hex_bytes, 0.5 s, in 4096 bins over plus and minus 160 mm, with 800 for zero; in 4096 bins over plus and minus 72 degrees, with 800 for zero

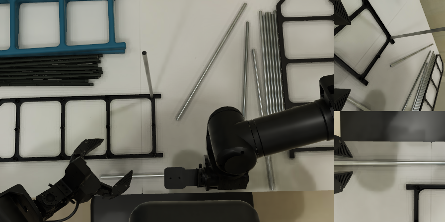R 115 1101 18, 0 100 1, -4 -1 100, 26. L -126 1089 66, 55 64 53, 69 1 -72, 108. Camera 1156, 0 99 17, 100 0 0

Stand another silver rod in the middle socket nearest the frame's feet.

7F28019C7800800800C0D800800800800800800004
